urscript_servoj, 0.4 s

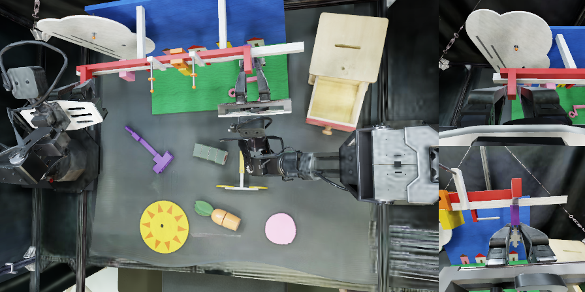R joints 1 16 34 -101 102 140, 201 -125 248, 96 3 29, 4 -100 -2, 13. L joints -2 -16 13 50 94 -92, 154 201 321, 78 4 -63, 5 -100 0, 12. Camera 1 -209 875, 5 23 -97, 1 -97 -23
servoj([0.0164, 0.2766, 0.5895, -1.7690, 1.7882, 2.4446]) # right
rq_move(203) # right
servoj([-0.0311, -0.2762, 0.2217, 0.8778, 1.6442, -1.6041]) # left
rq_move(206) # left

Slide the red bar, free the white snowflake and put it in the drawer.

servoj([0.0241, 0.3453, 0.5793, -1.6840, 1.7681, 2.5192]) # right
rq_move(255) # right
rq_move(255) # left
